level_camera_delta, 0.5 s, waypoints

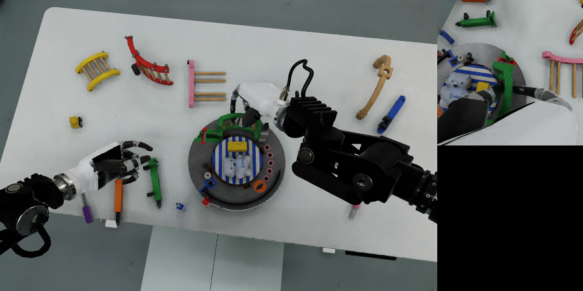R 21 685 278, -63 77 -11, -15 2 99, 8, tips -25 139 199, -32 167 213, -39 127 163, -60 130 156, -82 134 150. L -157 665 186, 96 -14 25, -7 73 68, 31, tips 28 112 189, 30 180 200, 37 127 148, 58 132 142, 80 136 135. Camera 773, -1 96 29, 100 1 0

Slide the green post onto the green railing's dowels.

R500500500500500500492i500500500m500500500 L502511476447473462499t500500500m500500500
